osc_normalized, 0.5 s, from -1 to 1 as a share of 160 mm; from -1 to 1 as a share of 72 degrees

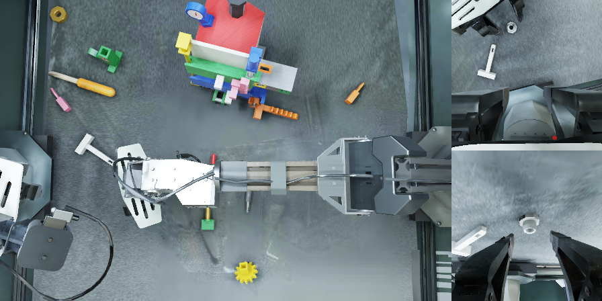R -27 209 33, -13 44 -89, -96 -27 1, 41. L -43 294 220, 0 -1 -100, -96 28 0, 37. Camera 2 -2 719, 8 1 -100, -1 -100 -1

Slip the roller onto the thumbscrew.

[-0.002, 0.024, -0.013, 0.000, 0.000, 0.000, -0.39, 0.000, 0.000, 0.000, 0.000, 0.000, 0.000, -0.27]
